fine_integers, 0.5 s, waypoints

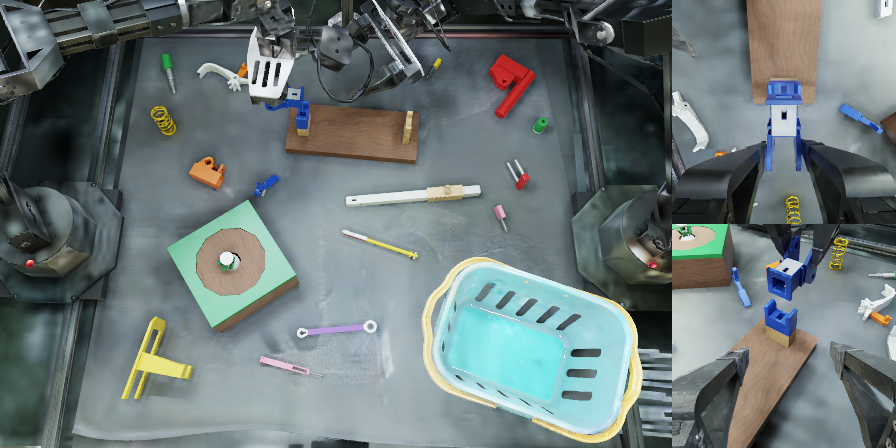R 264 1 103, -48 82 -32, 86 51 1, 61. L 222 111 125, -1 0 -100, -100 8 1, 28. Camera -248 -5 862, 32 2 -95, 2 -100 -2
26448,148,10313,-9666,-17070,-7063,6087,22227,11102,12484,21230,-23087,-180,2824

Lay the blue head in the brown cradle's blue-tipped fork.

26448,148,10313,-9658,-17075,-7077,6158,22123,10968,11808,21180,-23104,-309,0
